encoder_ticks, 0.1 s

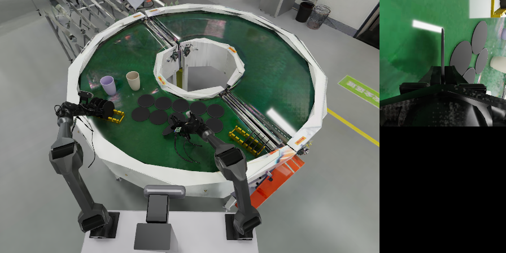R joints 25 127 -91 53 27 22, 469 13 82, 43 59 -69, 40 56 73, 5. L joints 23 131 -111 -37 51 56, 553 430 127, 63 -25 -73, 29 96 -8, 17. Camera -147 -47 1011, 56 -2 -83, 1 -100 3
2332,3492,1014,2648,2350,2298,5,2313,3541,782,1623,2629,2680,17

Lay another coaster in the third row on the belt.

2332,3502,1015,2653,2350,2286,0,2302,3553,782,1619,2614,2675,16
